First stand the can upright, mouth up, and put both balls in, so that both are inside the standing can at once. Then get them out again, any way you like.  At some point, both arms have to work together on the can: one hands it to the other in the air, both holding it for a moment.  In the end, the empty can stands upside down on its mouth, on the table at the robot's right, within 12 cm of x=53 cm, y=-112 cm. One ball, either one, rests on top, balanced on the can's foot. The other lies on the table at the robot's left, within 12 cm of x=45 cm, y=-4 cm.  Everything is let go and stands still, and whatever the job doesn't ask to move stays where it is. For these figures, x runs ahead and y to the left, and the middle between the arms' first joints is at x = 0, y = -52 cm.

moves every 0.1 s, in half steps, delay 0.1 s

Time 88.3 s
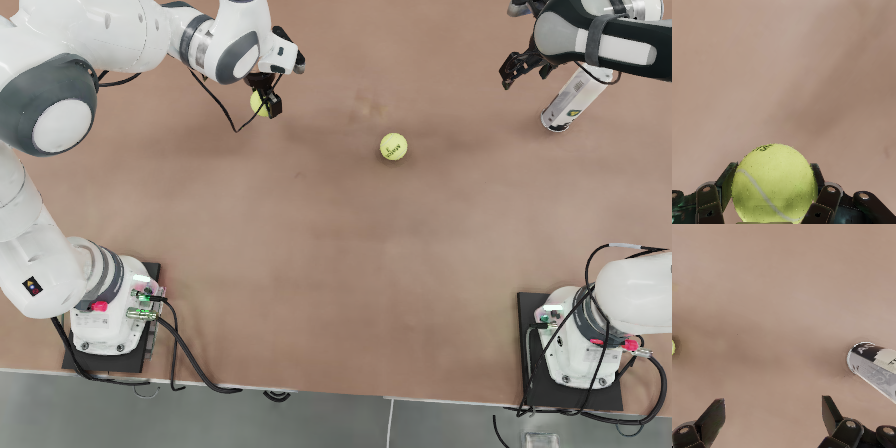C572 R606714401500600499594501534084e636598296 L460747407499600499559500419066e409609329

R445538488502494500500 L425478509500476500490
R443542489502494500500 L423478510500474498490
R435546490502492498500 L412480514502472498490
R447540492502494498500 L429480509502478498490
R445540492502492498500 L425480509500476498490
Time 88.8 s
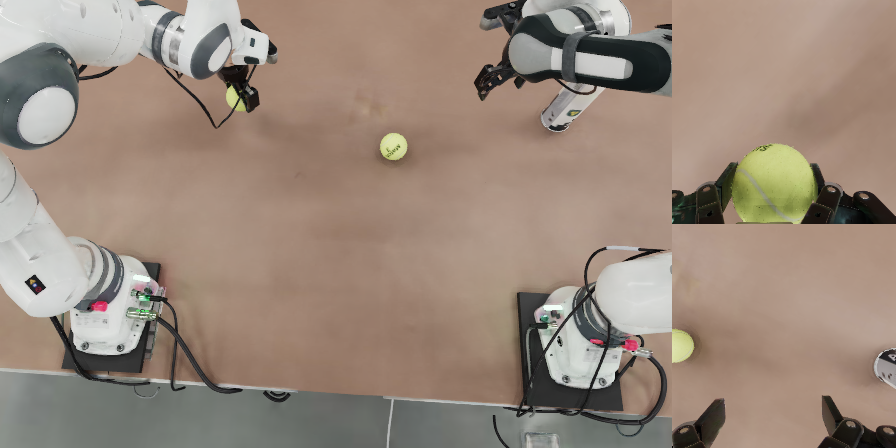C572 R593718398499600499593501538084e634599298 L445747410498600499569500427066e404607329

R444542494503492496500 L425478509500476498490
R438544493503490496500 L414480513500472498490
R452538497503492496500 L431480510500476498490
R447538498503492496500 L429484511500476498490
R443538500503490496500 L427486511500476498490
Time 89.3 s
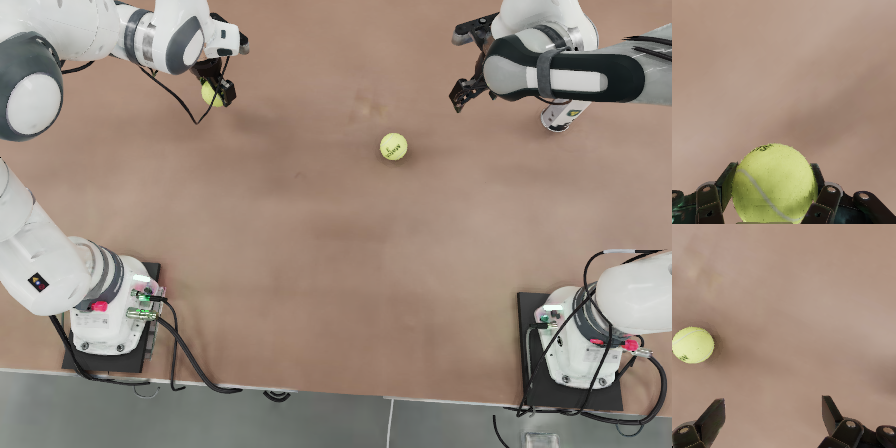C572 R581725394499600499591502542084e632600302 L429747413498600499578501437066e399605329

R431542499503490496500 L418490513500474498490
R443536502502492498500 L435490510500478498490
R438538503502492498500 L437504511500480498490
R438538503502490498500 L439520509500482498490
R429542501503490496500 L435536512500482498490
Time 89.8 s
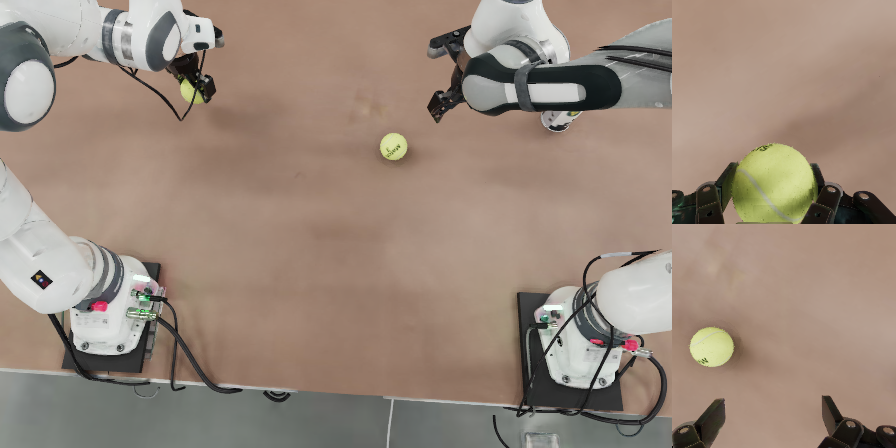C572 R571729391499600499589502545084e630602307 L417748416499600499585500447066e397605330

R442536504502492498500 L445532512500488500490e493510525
R435538502502490498500 L455540514500492500490e500518535
R429540501504490499500 L467546514
R425542500504490499500 L475550514
R441536501502492498500 L484538511
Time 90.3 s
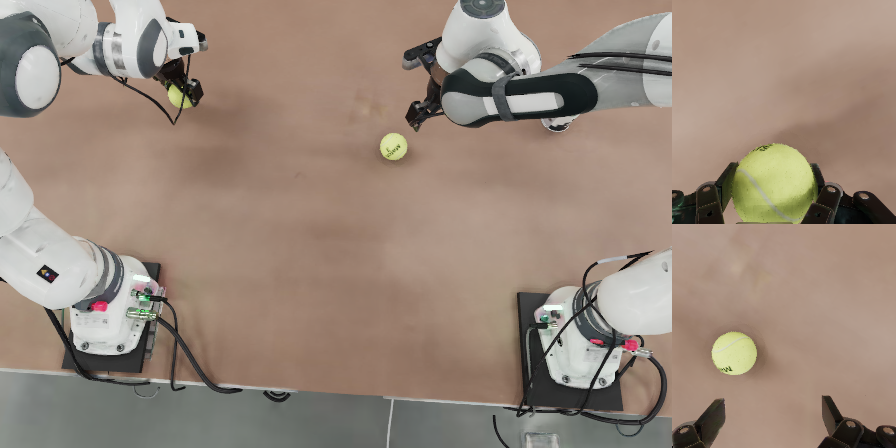C572 R558735388500600499587501549084e626605313 L407757417500600499589500454066e396608335

R447534502502492498500 L490530510
R454532508502492498500 L496520511
R456530508504492499500 L499514514
R458528506504492501500 L499512516
R464524508504494501500 L497508516
